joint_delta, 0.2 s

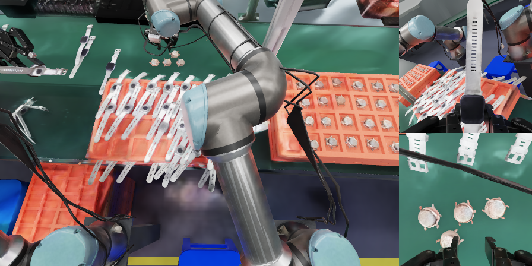R joints 113 -31 40 -107 -92 31, 767 161 61, 14 3 -99, 12 99 4, 40. L joints 112 -53 57 -37 -123 16, 480 486 261, -45 -77 -45, -58 63 -51, 35. Camera 76 -5 737, 39 1 -92, 1 -100 -1

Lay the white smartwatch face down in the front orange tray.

R538421655333498706500 L500500500500500500475
